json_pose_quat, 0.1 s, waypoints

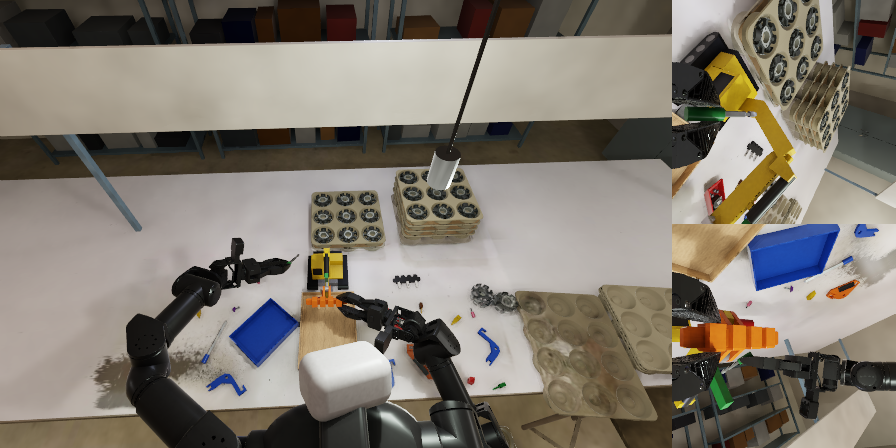R 444 -18 250, 47 86 -22, 42 0 91, 28. L 616 169 229, 39 -85 -36, -81 -50 31, 13. Camera -57 16 1258, 64 -3 -77, -5 -100 0
{"right": {"position": [0.444, -0.018, 0.250], "rotation": [0.038, 0.332, 0.705, 0.625], "gripper": 0.028}, "left": {"position": [0.616, 0.169, 0.229], "rotation": [0.382, 0.757, -0.324, 0.419], "gripper": 0.013}}

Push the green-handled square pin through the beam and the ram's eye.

{"right": {"position": [0.445, -0.018, 0.251], "rotation": [0.037, 0.332, 0.708, 0.622], "gripper": 0.000}, "left": {"position": [0.579, 0.159, 0.256], "rotation": [0.434, 0.712, -0.396, 0.384], "gripper": 0.000}}
